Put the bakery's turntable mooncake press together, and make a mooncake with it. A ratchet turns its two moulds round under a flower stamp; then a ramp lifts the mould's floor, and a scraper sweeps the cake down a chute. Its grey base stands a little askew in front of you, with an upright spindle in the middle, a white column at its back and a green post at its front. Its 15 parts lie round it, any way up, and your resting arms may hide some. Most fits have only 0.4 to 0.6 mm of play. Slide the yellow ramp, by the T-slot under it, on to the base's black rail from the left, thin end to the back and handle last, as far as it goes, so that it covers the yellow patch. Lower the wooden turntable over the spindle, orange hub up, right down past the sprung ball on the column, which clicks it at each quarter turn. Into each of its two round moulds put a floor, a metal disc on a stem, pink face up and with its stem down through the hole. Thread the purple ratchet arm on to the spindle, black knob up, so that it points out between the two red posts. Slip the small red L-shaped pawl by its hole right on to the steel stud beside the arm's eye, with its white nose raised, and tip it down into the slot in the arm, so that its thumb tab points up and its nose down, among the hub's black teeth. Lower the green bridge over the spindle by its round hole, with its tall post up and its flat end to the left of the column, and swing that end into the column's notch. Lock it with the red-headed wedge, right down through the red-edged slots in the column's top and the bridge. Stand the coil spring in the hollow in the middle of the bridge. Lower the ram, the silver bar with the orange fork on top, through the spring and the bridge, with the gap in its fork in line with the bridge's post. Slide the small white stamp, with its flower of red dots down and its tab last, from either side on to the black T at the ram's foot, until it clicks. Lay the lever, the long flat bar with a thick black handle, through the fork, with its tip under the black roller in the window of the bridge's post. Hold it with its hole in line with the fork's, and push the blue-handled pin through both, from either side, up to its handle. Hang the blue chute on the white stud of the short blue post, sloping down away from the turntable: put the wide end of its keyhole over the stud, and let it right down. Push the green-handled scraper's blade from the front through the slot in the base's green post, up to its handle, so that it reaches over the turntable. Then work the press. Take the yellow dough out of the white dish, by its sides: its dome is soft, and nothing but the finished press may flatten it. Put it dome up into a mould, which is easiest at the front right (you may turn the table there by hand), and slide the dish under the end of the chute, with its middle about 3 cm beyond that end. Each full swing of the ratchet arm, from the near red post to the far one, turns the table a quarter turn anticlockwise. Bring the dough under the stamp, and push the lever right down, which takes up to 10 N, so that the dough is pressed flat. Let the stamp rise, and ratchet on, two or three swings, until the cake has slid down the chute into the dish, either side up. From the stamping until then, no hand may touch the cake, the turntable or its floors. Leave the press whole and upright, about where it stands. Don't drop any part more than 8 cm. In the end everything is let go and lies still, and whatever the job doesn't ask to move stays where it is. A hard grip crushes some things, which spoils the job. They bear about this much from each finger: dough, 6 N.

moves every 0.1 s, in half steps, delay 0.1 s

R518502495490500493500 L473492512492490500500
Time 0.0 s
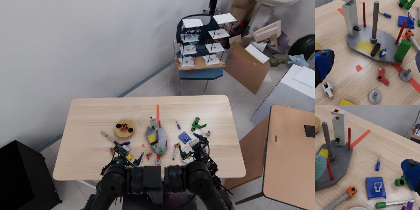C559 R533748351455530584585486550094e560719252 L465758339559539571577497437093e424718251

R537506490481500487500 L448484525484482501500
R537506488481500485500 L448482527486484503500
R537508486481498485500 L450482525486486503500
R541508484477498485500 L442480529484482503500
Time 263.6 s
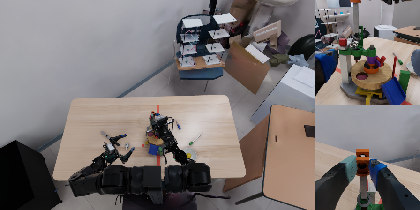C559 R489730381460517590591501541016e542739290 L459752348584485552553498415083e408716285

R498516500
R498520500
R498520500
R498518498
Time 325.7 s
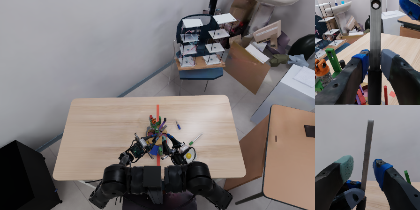C559 R504726348451467581573535559027e563727269 L496745351582499557556512418012e427733273

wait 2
R499496514495500512500
R497494526491500520500
R495490524493500516500
R493488520500500508500
R493488518
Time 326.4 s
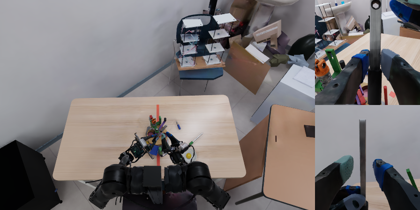C559 R503726351454467583569545556027e561729269 L496745351582499557556512418012e427733273

R493488518
R495490516
R495490516
R495490516
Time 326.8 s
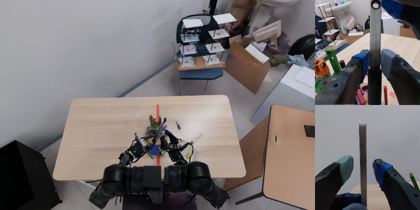C559 R502725354454466582569545557027e559730271 L496745351582499557556512418012e427733273

R495492512
R498494508
R498496508
R500496506500500498474
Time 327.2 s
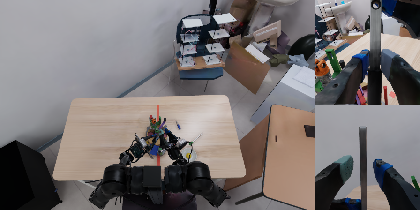C559 R501724355454466582568546557027e559731272 L496745351582499557556512418012e427733273

R502496504500500500474
R502496502502500500488
R502496502502500500494
R502496502502500500494
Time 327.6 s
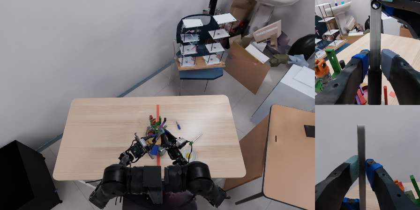C559 R501724356454467583569545556008e558731272 L496745351582499557557512418012e427733273

R502496502502500500494
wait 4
L500500500500500500514
L500500500500500500512
L500500500500500500509
hold
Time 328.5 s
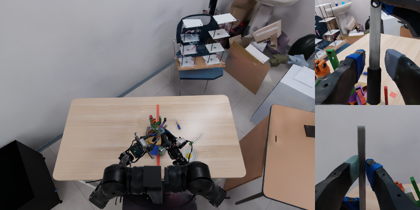C559 R501724356454466582569545557008e559731273 L496745352582499557557512419022e427733273

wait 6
R500508504489492509494 L477502483
R500514508481486521493 L454504465
R499516510479484523494 L454480469502498494511
R499516510479484523493 L469450478509496486511
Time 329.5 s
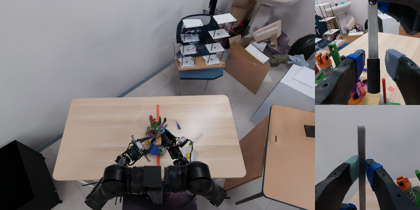C559 R501726357452469582560557557008e559731273 L491745347582498557557512418025e424730270

R499516510479486523493 L479460485515492477505
R499514510481486523493 L481486485518490471500
R500508506489490513493 L481524485518492473500
R502502504 L481542483518496473500
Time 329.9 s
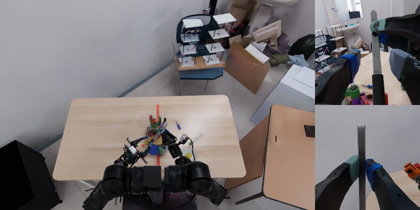C559 R500729359448473581543573553008e560731274 L487737344577476559562511423033e424729266

L488554491511498483500
L496550500504498492500
L500540502504498496500
L502532502
